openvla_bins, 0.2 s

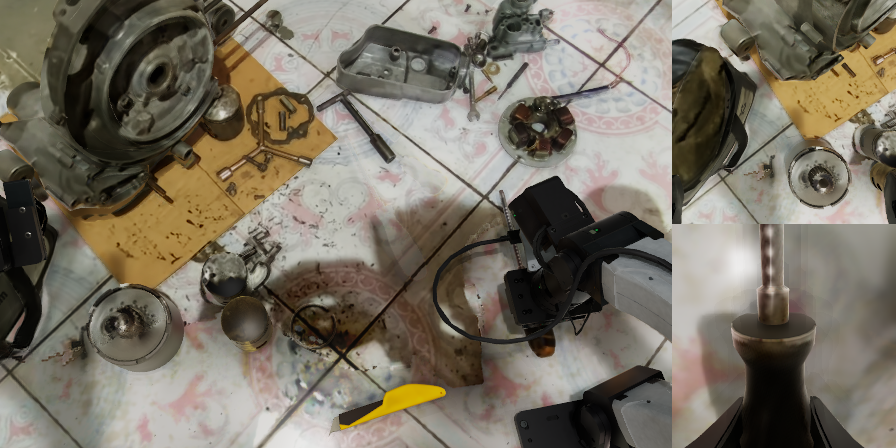R 257 109 852, 0 35 94, 99 -15 6, 30. L -316 0 580, -9 -15 99, 99 -16 6, 98. Camera 862, 0 -33 -94

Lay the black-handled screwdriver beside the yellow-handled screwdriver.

128 128 127 127 129 128 130 128 128 128 128 128 128 255
